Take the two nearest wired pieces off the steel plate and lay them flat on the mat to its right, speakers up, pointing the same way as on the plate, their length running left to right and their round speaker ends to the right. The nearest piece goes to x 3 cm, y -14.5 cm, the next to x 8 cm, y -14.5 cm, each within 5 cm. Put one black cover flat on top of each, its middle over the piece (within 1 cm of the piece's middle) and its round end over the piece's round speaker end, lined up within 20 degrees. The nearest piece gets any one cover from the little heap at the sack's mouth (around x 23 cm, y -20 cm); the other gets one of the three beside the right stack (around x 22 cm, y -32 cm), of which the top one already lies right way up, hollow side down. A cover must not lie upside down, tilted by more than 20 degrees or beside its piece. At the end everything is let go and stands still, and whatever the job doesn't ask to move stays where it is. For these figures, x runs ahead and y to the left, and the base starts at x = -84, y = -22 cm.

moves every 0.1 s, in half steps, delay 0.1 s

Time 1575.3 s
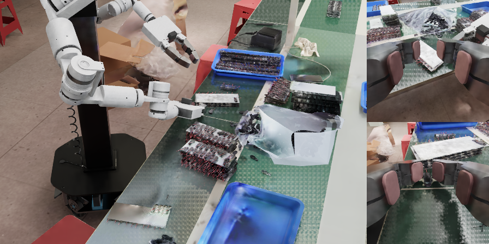C534 R514776695537544582591502458019e408686576 L508739730567546441432504426045e379726843 E500528

hold
hold
hold
hold
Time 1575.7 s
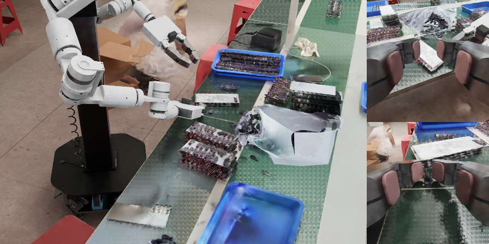C534 R514776695537544582591502458019e408686576 L508739730567546441432504426046e379726843 E500528

hold
hold
hold
hold
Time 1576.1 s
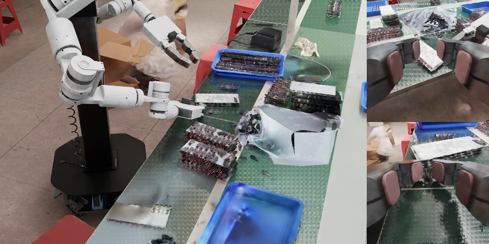C534 R514776695537544582591502458019e408686576 L508739730567546441432504426045e379726843 E500528

hold
hold
hold
hold
